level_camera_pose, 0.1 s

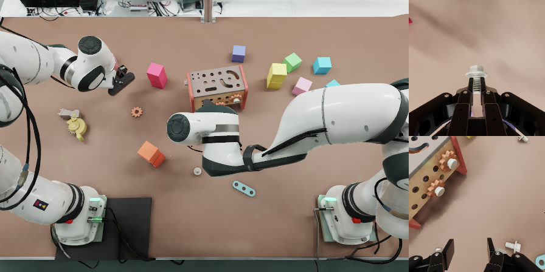R 37 860 328, 30 90 31, 72 0 -69, 51. L -395 955 612, -10 97 23, -73 8 -68, 12. Camera 1040, 0 94 35, 100 0 0
R509715332530590531572500431051 L401739403490597523427508432012

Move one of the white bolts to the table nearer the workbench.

R509715332530590531572500431050 L407741405506600505430508429000
